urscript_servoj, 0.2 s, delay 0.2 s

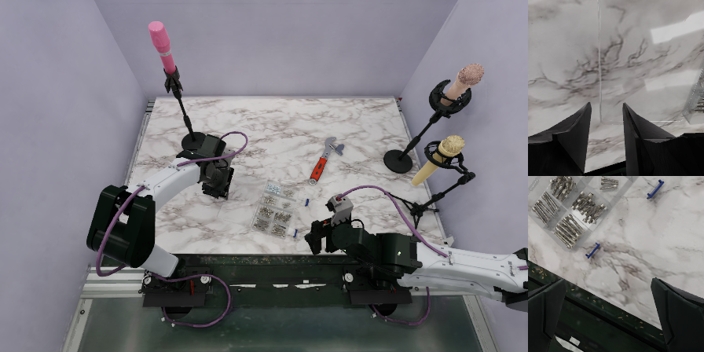R joints 74 35 21 -29 31 43, 120 -126 96, 67 45 -59, 41 -89 -22, 81. L joints -22 90 56 -39 6 -7, 266 181 56, 25 -20 -95, -28 -95 13, 30. Camera -118 45 840, 50 -1 -86, -1 -100 1
servoj([1.2909, 0.6155, 0.3706, -0.5137, 0.5345, 0.7454]) # right
rq_move(18) # right
servoj([-0.3762, 1.5640, 0.9710, -0.6733, 0.1053, -0.1157]) # left
rq_move(166) # left

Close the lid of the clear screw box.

servoj([1.2910, 0.6152, 0.3603, -0.4954, 0.5352, 0.7268]) # right
rq_move(20) # right
servoj([-0.3686, 1.5654, 0.9888, -0.6719, 0.0999, -0.1056]) # left
rq_move(167) # left
